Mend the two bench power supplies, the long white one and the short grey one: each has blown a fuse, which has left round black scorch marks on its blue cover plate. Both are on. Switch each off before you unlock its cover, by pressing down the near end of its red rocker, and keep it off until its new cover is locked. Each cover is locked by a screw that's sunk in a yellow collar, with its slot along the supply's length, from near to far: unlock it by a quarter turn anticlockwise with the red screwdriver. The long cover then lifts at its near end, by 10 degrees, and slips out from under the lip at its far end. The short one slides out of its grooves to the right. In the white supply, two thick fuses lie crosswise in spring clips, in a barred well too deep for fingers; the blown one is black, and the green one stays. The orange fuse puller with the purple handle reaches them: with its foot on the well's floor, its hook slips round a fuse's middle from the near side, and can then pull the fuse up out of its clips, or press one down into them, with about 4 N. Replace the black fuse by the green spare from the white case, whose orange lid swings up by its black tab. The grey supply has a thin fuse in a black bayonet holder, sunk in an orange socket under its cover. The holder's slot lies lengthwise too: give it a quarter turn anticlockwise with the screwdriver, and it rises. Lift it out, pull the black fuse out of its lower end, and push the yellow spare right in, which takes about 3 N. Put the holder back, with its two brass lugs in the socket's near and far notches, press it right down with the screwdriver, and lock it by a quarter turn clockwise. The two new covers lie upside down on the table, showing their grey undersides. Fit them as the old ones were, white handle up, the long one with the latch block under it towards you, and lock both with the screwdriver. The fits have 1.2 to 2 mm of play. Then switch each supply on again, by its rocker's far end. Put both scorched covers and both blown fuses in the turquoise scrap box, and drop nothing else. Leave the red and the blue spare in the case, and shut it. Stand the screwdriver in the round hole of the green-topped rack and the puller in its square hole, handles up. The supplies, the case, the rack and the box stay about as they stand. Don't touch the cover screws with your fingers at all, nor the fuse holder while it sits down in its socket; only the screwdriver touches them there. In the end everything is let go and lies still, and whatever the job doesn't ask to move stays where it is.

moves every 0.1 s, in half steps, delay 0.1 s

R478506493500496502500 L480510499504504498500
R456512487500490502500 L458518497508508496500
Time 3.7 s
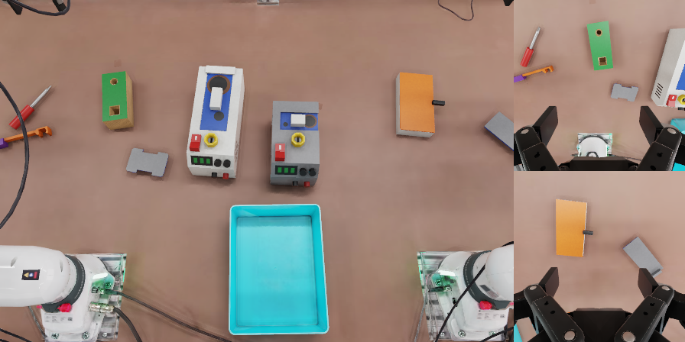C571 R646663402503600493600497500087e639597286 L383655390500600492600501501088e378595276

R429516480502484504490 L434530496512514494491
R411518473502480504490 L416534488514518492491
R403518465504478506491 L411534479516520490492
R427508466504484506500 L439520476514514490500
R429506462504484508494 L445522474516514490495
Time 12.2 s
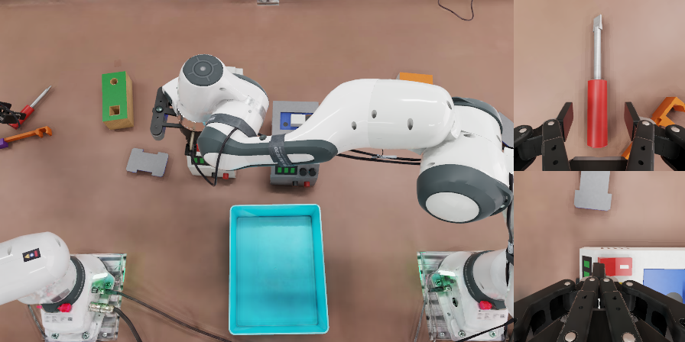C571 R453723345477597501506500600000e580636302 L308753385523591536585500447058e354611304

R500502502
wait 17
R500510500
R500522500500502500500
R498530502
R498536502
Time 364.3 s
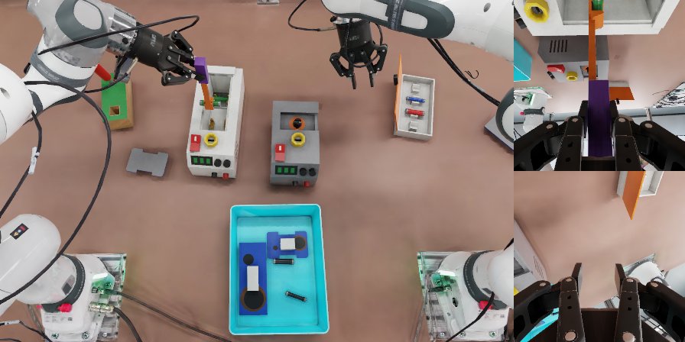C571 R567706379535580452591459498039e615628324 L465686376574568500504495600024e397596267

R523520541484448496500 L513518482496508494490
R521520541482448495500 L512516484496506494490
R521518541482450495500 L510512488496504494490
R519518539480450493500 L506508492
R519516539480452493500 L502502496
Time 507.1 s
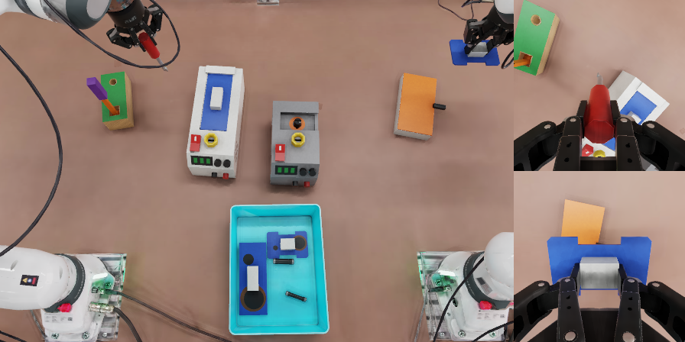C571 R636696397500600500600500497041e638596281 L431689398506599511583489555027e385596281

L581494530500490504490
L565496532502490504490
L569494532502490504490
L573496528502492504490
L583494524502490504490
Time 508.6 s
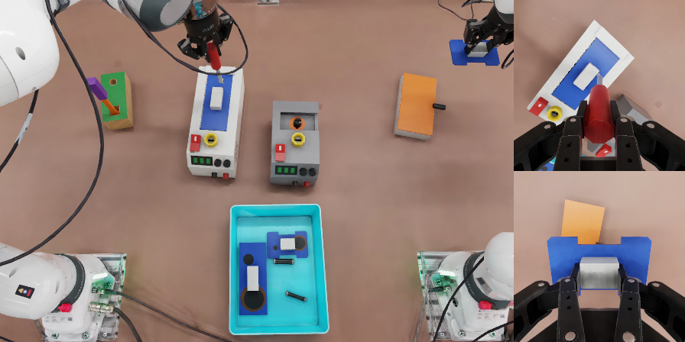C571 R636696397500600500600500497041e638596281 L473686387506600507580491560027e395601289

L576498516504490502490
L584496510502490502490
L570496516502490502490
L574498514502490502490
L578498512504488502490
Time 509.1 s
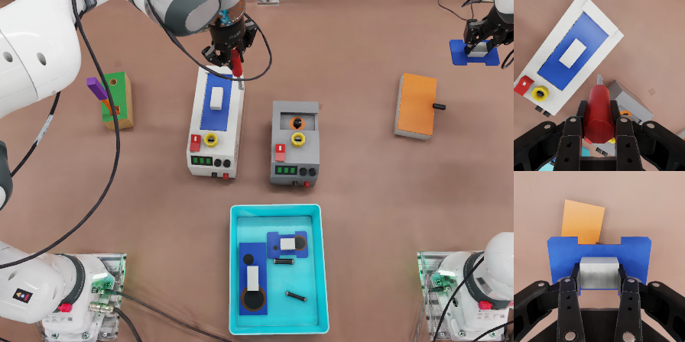C571 R636696397500600500600500497041e638596281 L486685381506600505579492561027e399603291

L586498507504488502490
L572500512504490504490
L576500508504490502490
L578498506502488502490
L586498503502488502490
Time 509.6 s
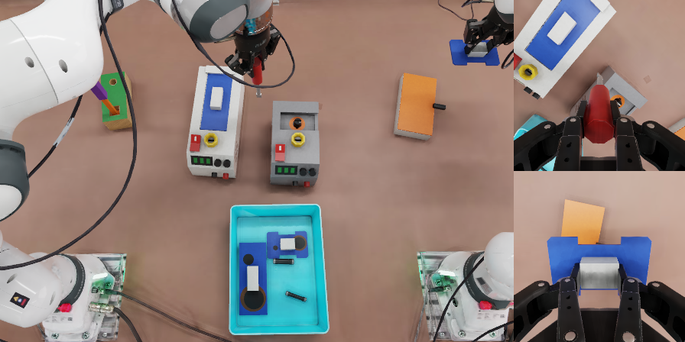C571 R636696397500600500600500497041e638596281 L499684375506600504578493563027e404606293

L570500510504488502490
L576500508504488502490
L578502504504488500490
L586500499502488500490
L572502508504488500490
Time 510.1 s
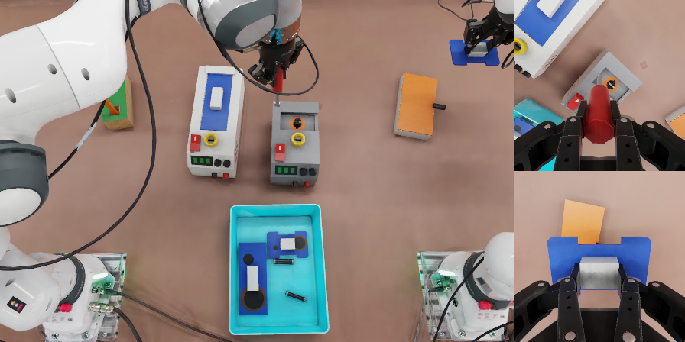C571 R636696397500600500600500497041e638596281 L512682367506600503576494564027e410610295

L568520512504488502490
L562536516504488502490
L555544520504488502490
L541552525504488502490
L529550533506490500490
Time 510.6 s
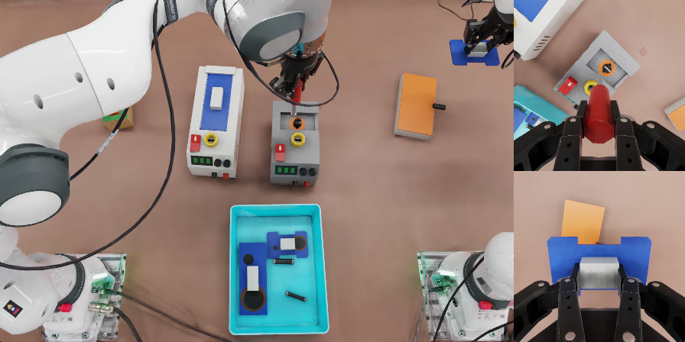C571 R636696397500600500600500497041e638596281 L521686361505600501575495566027e416613296

L521546541506490500490
L517538545508490498490
L515534542508490498490
L513532542510492498490
L511534540510492500490
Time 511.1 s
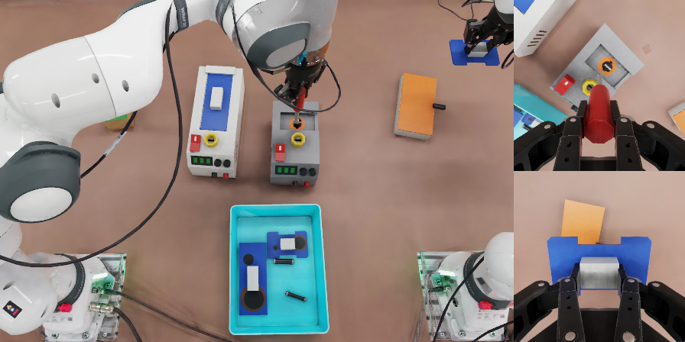C571 R636696397500600500600500497041e638596281 L522692362505600500575496566027e417616297

L509534538510492500490
L509534538510492500490
L509528538510490498490
L509524538510490498490
L509518538508492498490
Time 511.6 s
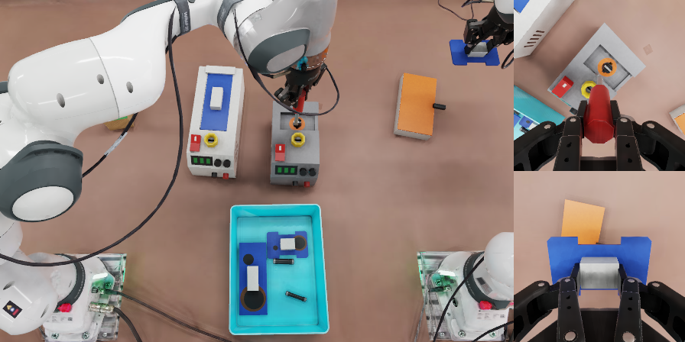C571 R636696397500600500600500497041e638596281 L522695362505600501575496566027e418616298

L507514538508492500490
L507514538508492500490
L507514538508492500490
L509512532508492498490
L511508522504496498490
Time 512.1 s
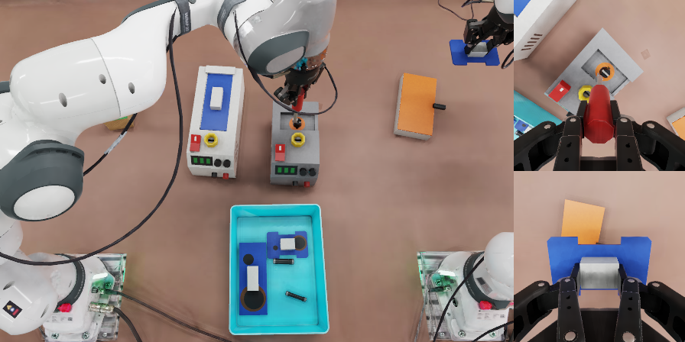C571 R636696397500600500600500497041e638596281 L522696364505600503574495568027e418616298

L510504514
L508498506
L504496502
L502496498
L500498494
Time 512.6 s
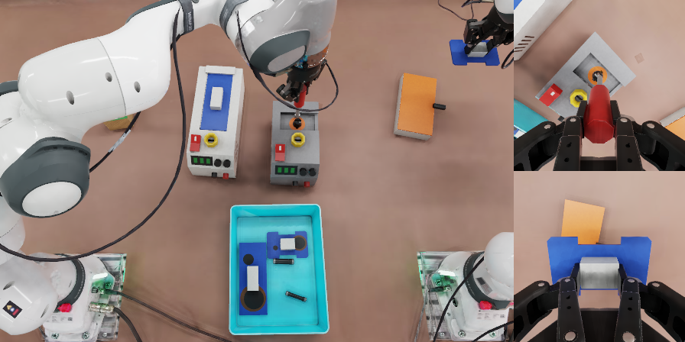C571 R636696397500600500600500497041e638596281 L524697367506600505572493569027e419618300

L498498494
L498500494
L496500494
L496500496
L496500498
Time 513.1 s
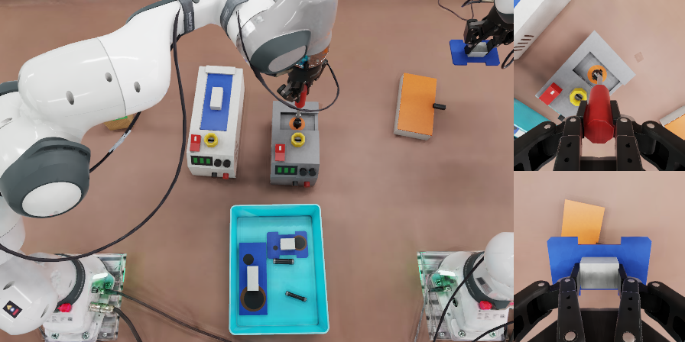C571 R636696397500600500600500497041e638596281 L524697367506600505573493568027e419618300

L496500498
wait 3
L498500500498500500490
L498500500496500498490
L500500500494500496490
L500500500492500494490
L502500498492500494490
L504500494492500496490
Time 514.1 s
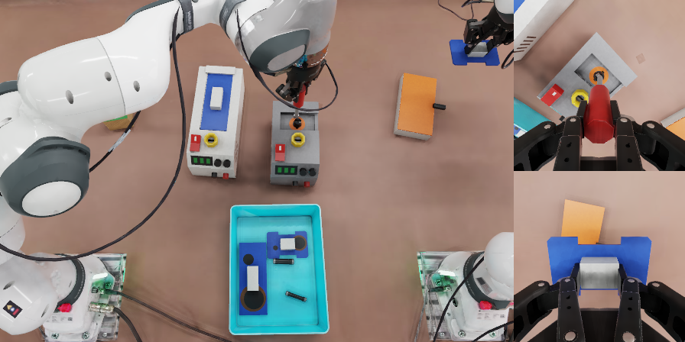C571 R636696397500600500600500497041e638596281 L523697367505600504572493569027e419618300

L506500492492502496490
L508502490492502496490
L506504492494502496490
L504508498
L502508500
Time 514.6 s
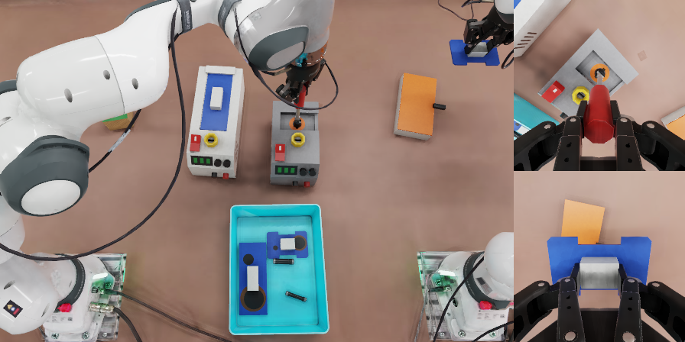C571 R636696397500600500600500497041e638596281 L523697366506600502572494569027e418618300

L502506500
L504504500
L504504500
L502504500
L502502502
hold
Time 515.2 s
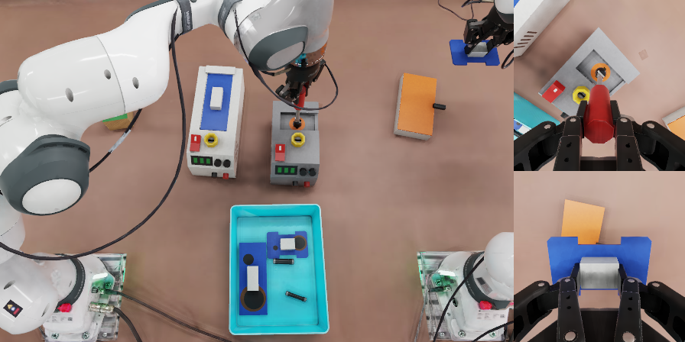C571 R636696397500600500600500497041e638596281 L523697366506600501572495569027e418618300

hold
hold
hold
hold
hold
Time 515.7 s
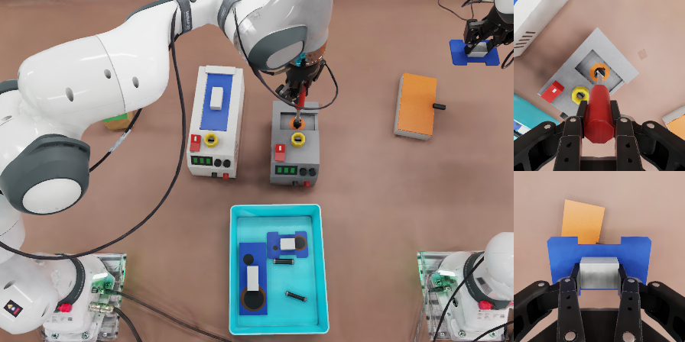C571 R636696397500600500600500497041e638596281 L523698366507600501572494569027e418618300

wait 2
L500508498
L500512498
L500518498
L498520498
L498520498
L496516498
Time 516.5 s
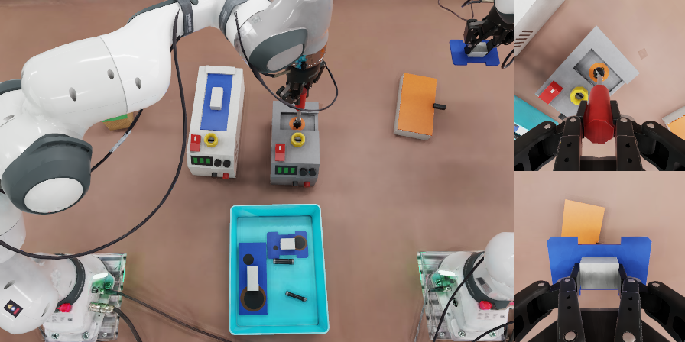C571 R636696397500600500600500497041e638596281 L524700366508600501573494569027e419619301

L496518500
L494522500
L494528500
L494532500
L494526500
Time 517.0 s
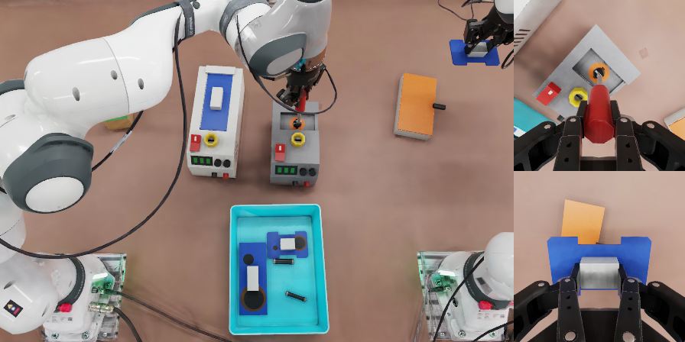C571 R636696397500600500600500497041e638596281 L524703366508600500573494569027e419619301

L494526500
L494524502
L494524502
L494522502
L492522502
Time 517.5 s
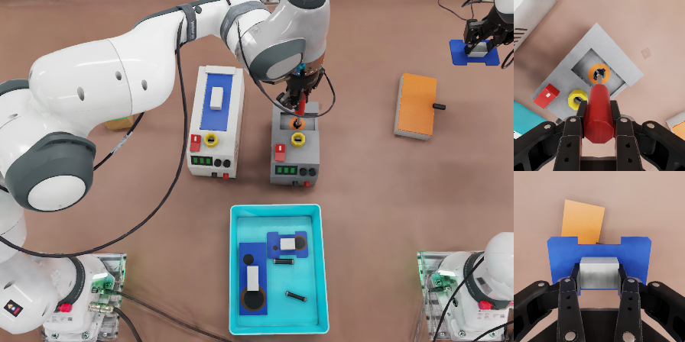C571 R636696397500600500600500497041e638596281 L524706366508600500573494569027e419620302

L492516502
L492514502
L492514502
L492514502
L492514502
L492514502
L492514502
L492514502
L492514502502514504490
L492512502504530504490
L492512502504542504490
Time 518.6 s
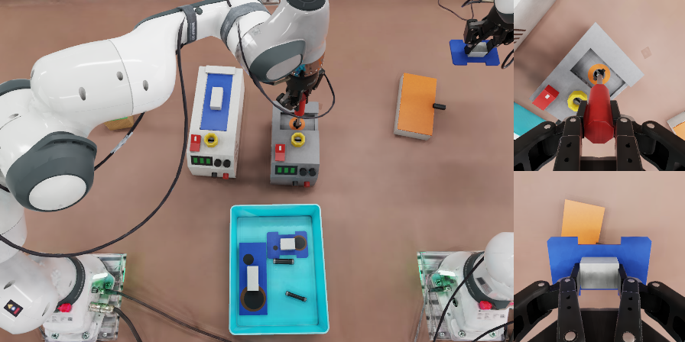C571 R636696397500600500600500497041e638596281 L524706366508600500576494564027e419620302

L492512502504548504490
L492512500504550506490
L494512500504550506490
L494512502506552506490
L494512502506552506490
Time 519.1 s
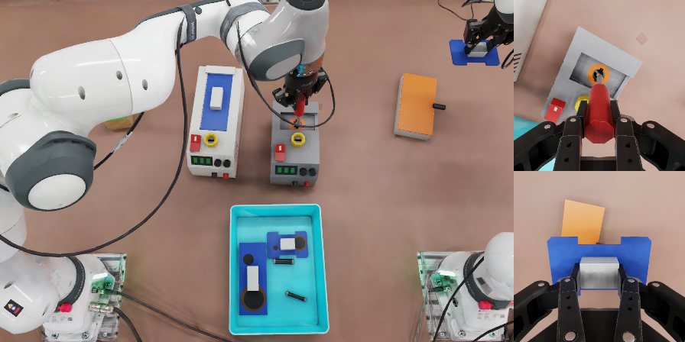C571 R636696397500600500600500497041e638596281 L524707366508600500592493538027e419620302

L494512502506552508490
L496512504506552508490
L496512504506552508490
L496512506504552508490
L496512506504552506490
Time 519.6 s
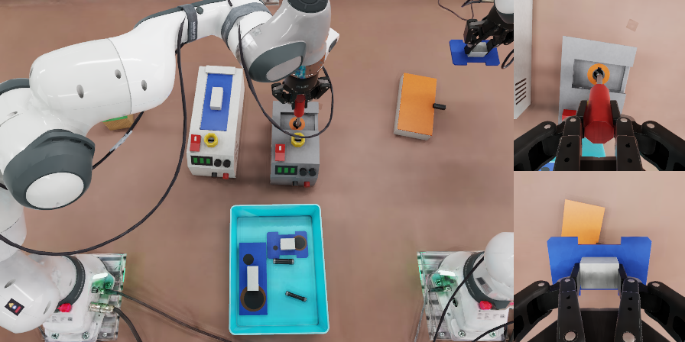C571 R636696397500600500600500497041e638596281 L524707365507600500600493505027e418620303

L496512506504552506490
L498512508504552508490
L500512506506552508490
L500512506506550508490
L500512508504550506490
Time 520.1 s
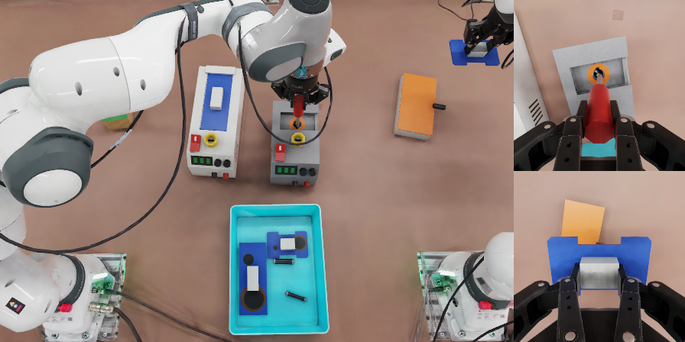C571 R636696397500600500600500497041e638596281 L523707365505600501596495473027e418620303

L500512508504552506490
L500512508504552506490
L502512508504552506490
L502512506504552508490
L502512506504552508490
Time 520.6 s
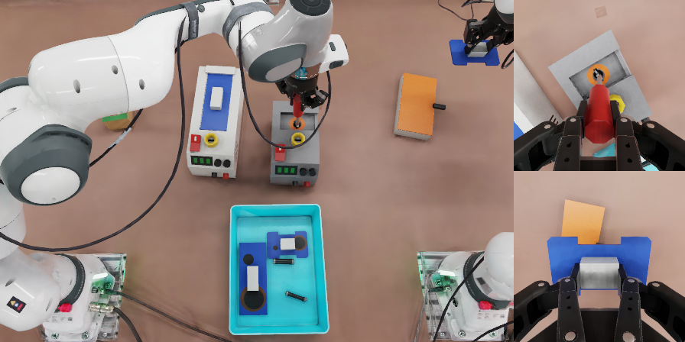C571 R636696397500600500600500497041e638596281 L523707365504600501582497443027e417621304

L502512508506552506490
L502512508504550506490
L502512508504550506490
L502512506504536506490
L502512506502522504490
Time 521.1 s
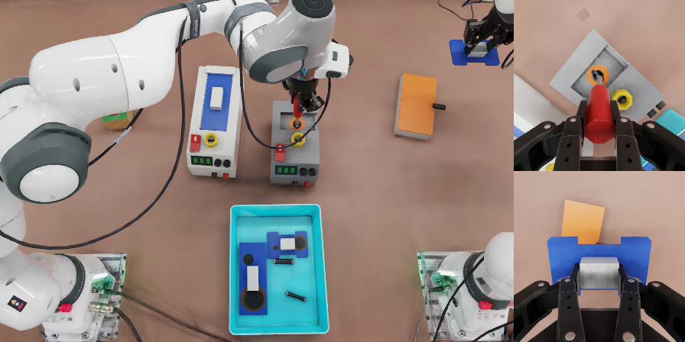C571 R636696397500600500600500497041e638596281 L523707365503600502562500422027e417621305

L500512506502510504490
L500512506502506504490
L500512506502506504490
L500512506502506504490
L500512506
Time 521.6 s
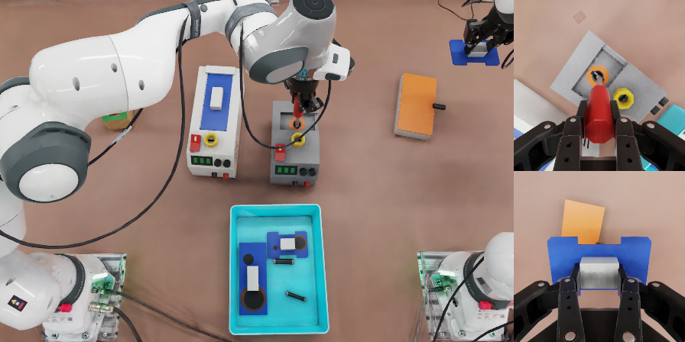C571 R636696397500600500600500497041e638596281 L524707365503600503558500419027e417621305

L498512506
L498512506
L498508506
L498504506500500504490
L498494506500498504490
L498486506498496502490
R478508497 L498478506498494502490
R456514493 L498468504498492502490
R430522488 L498464504498490502490
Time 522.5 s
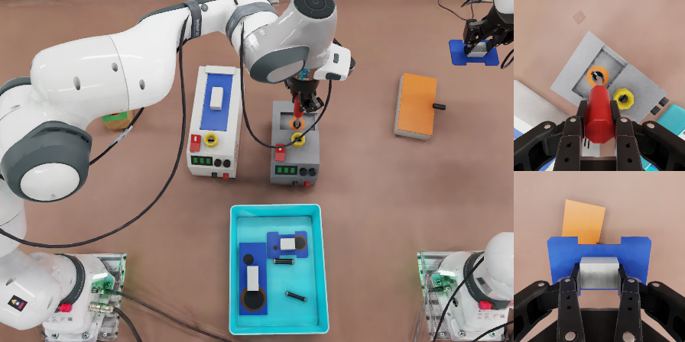C571 R634696397500600500600500498041e638596281 L524706366503600502558500418027e418622305

R414528485 L498458504498488502490
R406532483 L498452502500488500490
R403532481 L498452500498488500490
R403534479 L498452500498488500490
R405534477 L496454496498488500490
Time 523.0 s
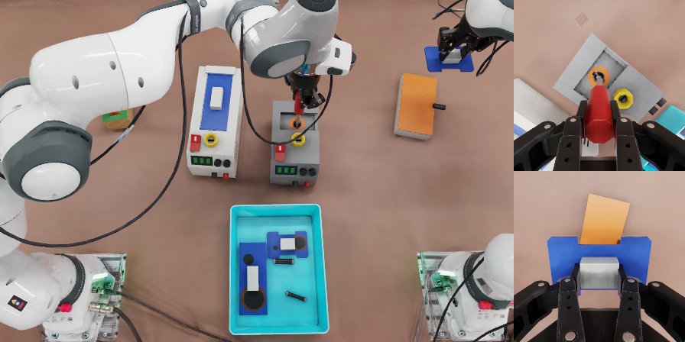C571 R619700394500600499600500500041e636596281 L524704367503600502560500420027e418622305

R434526484 L496460494498490500490
R436526482 L496462490498488502490
R433526480502506500490 L494460488496488502490
R419530476502506500490 L496456488496488500490
R435524478 L496460490498490500490
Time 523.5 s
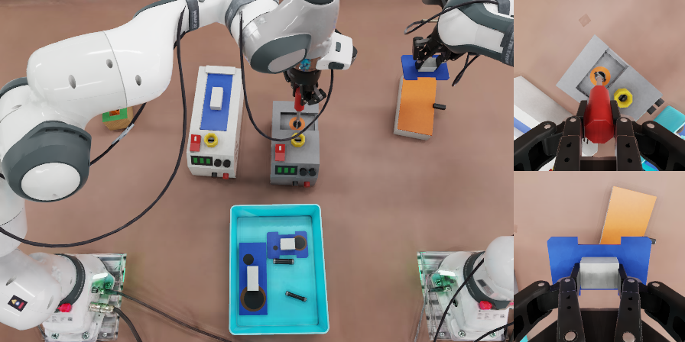C571 R604704390499600500600501500041e634596281 L524701367503600502562499422027e418622305

R433524474 L496454490498490500490
R431526472 L494448488498490502490
R419530468 L494442488498488502490
R411532461 L492430488498488502490
R409534457 L492424486498488502490
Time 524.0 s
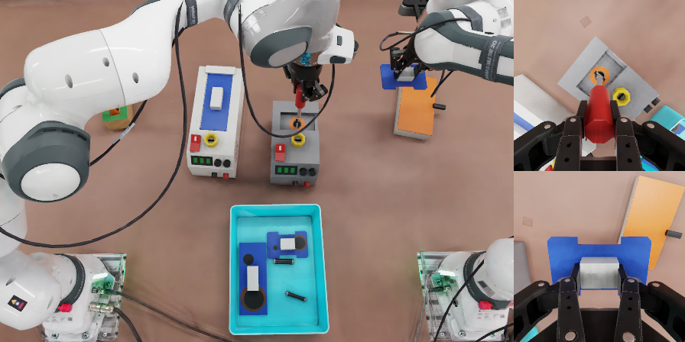C571 R590708385499600500600501499041e632596281 L524697368504600502564499423027e418622305

R411534455 L492418486498490502490
R441526468 L492432486498490500490
R443526468 L480442483498482500490
R441526466502504496490 L465452479498472502490
R431530458502504496490 L451456477498464502490
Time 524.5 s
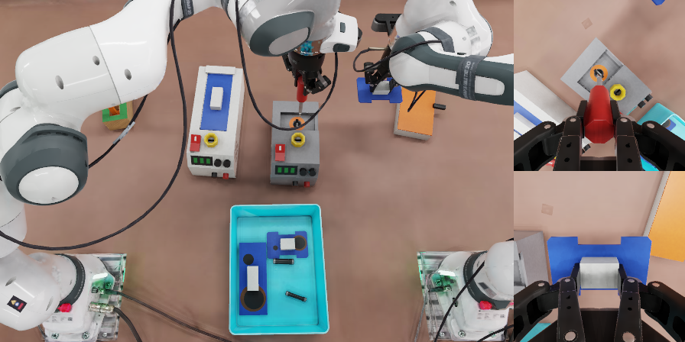C571 R577712378498600499600502499041e629596282 L524689367505600501568498426027e417620304

R447526466504504496490 L451464481498470504490
R445530464504504496490 L443468478500468504490
R445532462504504494490 L439472478500464502490
R441536458504504494490 L437474476500460502490
R441554460504502494490 L427474476500454502490
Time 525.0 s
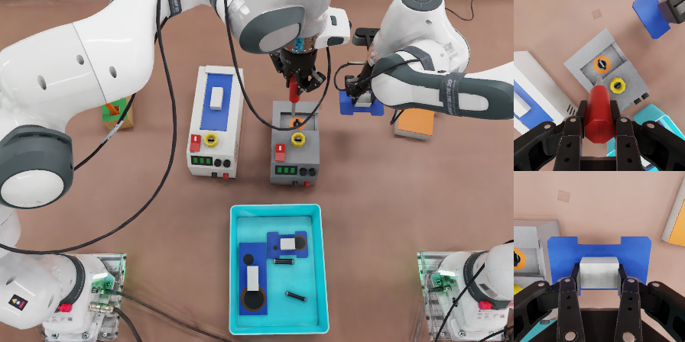C571 R566716371497600499600503498041e628597283 L519687365504600500578497438027e414616301

R449572466504502494490 L419474476500448502490
R469562479504502494490 L433474480502458500490
R484570490504502494490 L429474478502456500490
R496574500504502494490 L425474476502450500490
R500570502504502494490 L417476474500444500490
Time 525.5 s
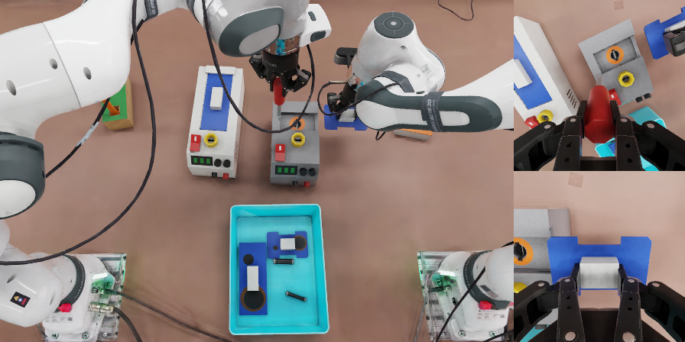C571 R558726366497600499600503498041e626599288 L508686363503600499592497461027e407608295

R500564502504502496490 L411474473500440500490
R502544502504502496490 L407474473502440500490
R504528502506500494490 L407472473502440500490
R504514500506500494490 L407472471502438500490
R504508500506500494490 L409472471502438500490
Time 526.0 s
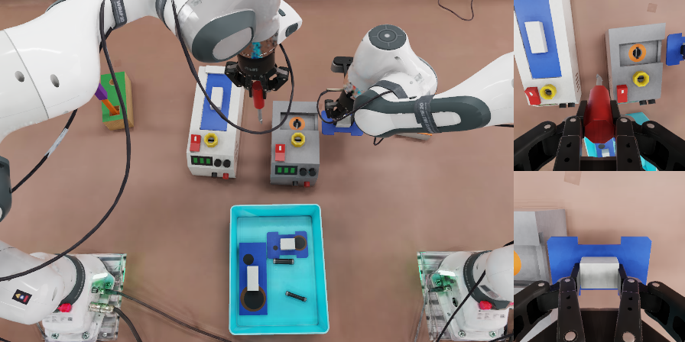C571 R557734366497600498600503498041e625601294 L495685360503600498600497494027e400602287

R504506500506502494490 L411472471502438500490
R504506500506502494490 L411472471502438500490
R504506498504502494490 L413474471502438498490
R502504498 L413474471502438498490
R502502498 L415474472502438498490
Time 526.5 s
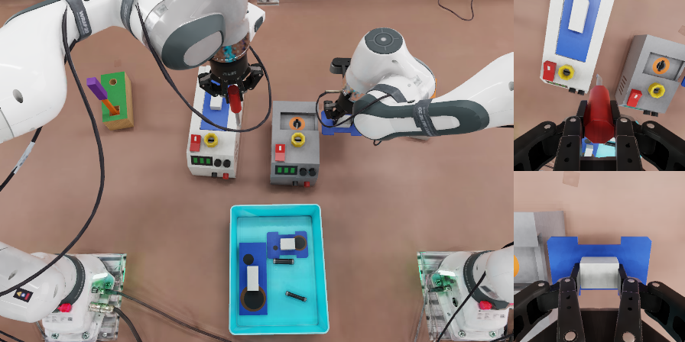C571 R557734366499600500600501497041e625601294 L481684357502600497596499528027e394597277

L415472472502438498490
L415480474502440498490
L419488474502442498490
L437490478502454498490
L456502483502468496490
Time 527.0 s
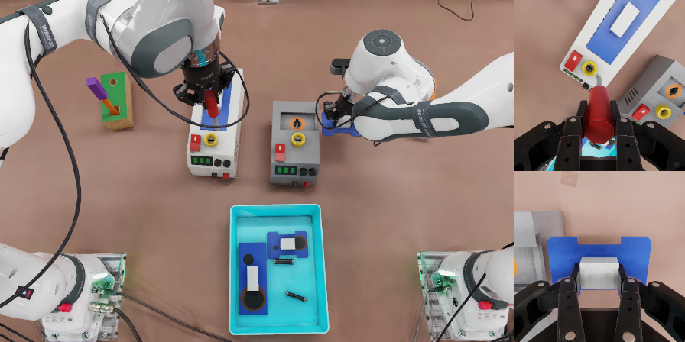C571 R558734366500600500600500497041e624601293 L468685354501600497582501557027e390594268

L474508485504478496490
L484512490504484496490
L486510490502486496490
L488504492502486496490
L490494492502488496490
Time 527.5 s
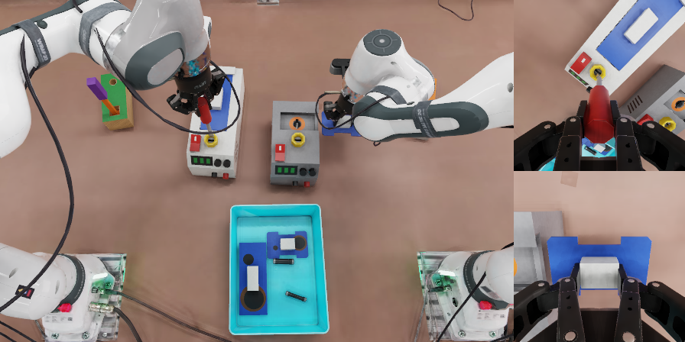C571 R558734366500600500600500497041e624601294 L466690352501600497579501562027e388594266

L492492494502488496490
L494492496504490496490
L494494496504490496490
L494496496502490496490
L496492496502490496490
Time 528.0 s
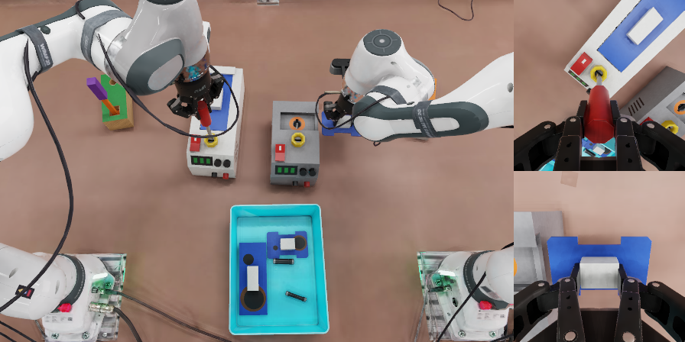C571 R558734366500600500600500497041e624601294 L465693352501600497578501563027e388594266

L496486496502490496490
L498482498502492496490
L498480498502492496490
L498480498502492496490
L498480498502492496490
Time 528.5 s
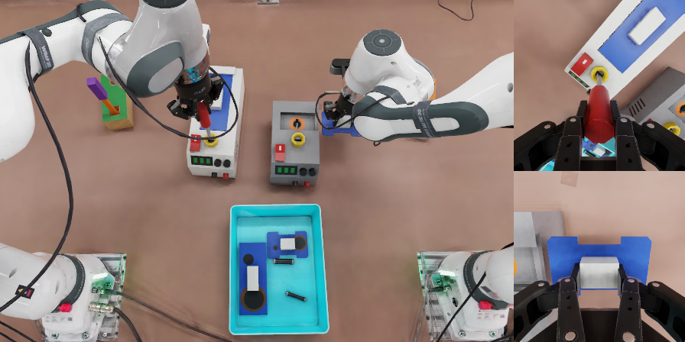C571 R558734366500600500600500497041e624601294 L465694352502600497578501563027e388594266

L496480498502492496490
L494482498502494498490
L494488498
L494496496
L496502494
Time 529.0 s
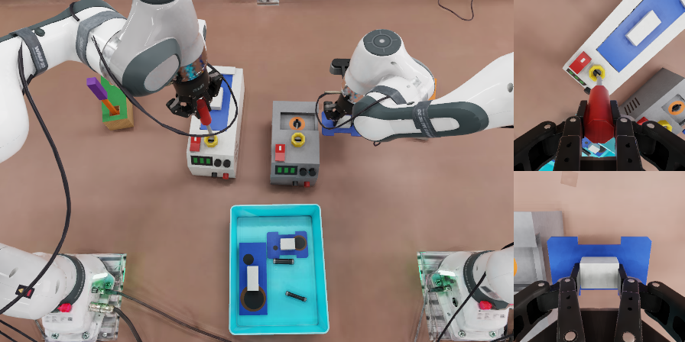C571 R558734366500600500600500497041e624601293 L465691352504600499575498566027e388594264

L496504496
L498504498
hold
hold
hold
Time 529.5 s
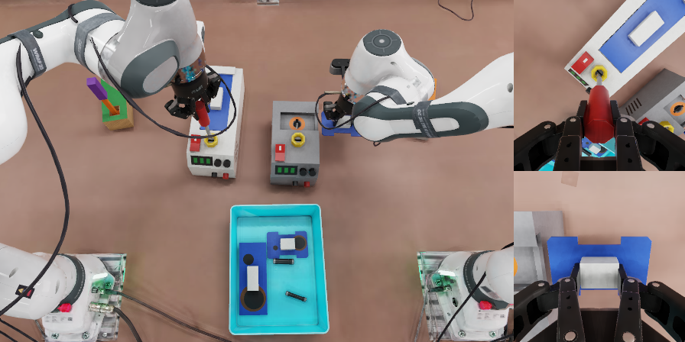C571 R558734366500600500600500497041e624601293 L464692352503600498575499566027e387593263

hold
L504502500500500502490
L504504500498500504490
L504504500
L504502502
L506504502
L506506504
L508508504
L508512506
L508516508
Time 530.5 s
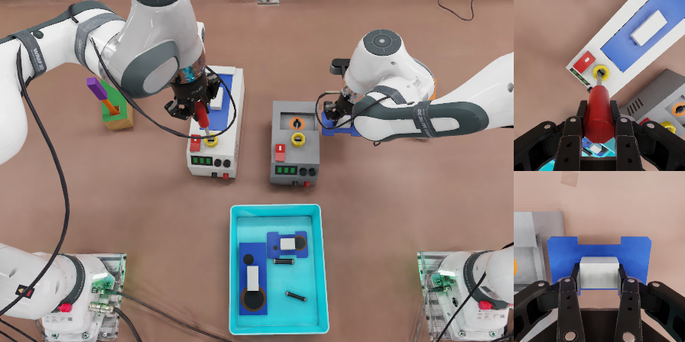C571 R558734366499600500600501497041e625601294 L464692351503600497575500566027e388593264

L506518508
L506520508
L506520508
L506520508
L506518508
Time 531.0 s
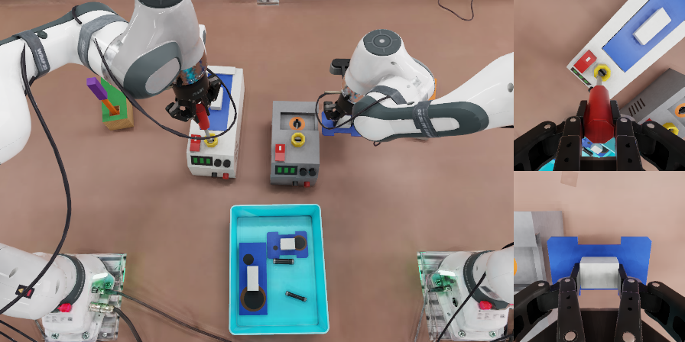C571 R558734366500600500600500497041e625601294 L464694350502600496575501566027e388594265

L506516510
L504514510
L504514510
L504514510
L504514510
L504512508
L504510506
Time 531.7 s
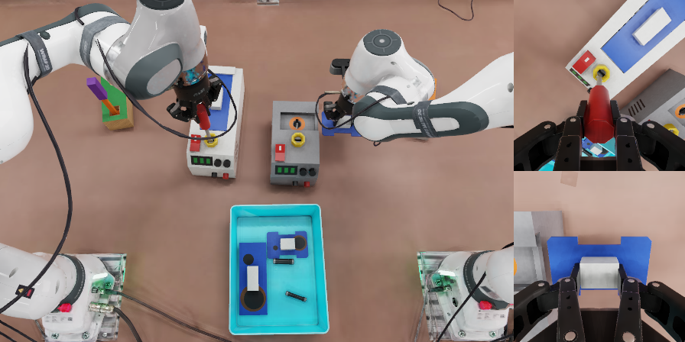C571 R558734366500600500600500497041e625601294 L464695351502600496575501566027e388594265

L502504504
hold
L498498502
hold
hold
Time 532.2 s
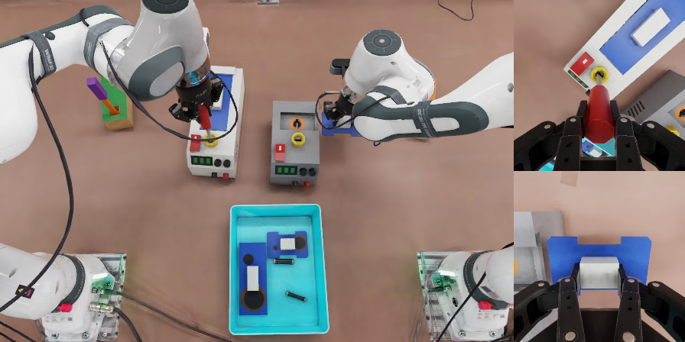C571 R558734366500600500600500497041e625601294 L465696352501600497575501566027e389594266

hold
L498504500
L498508500
L498514500
L498518500
L498522500
L500522498
L500516498
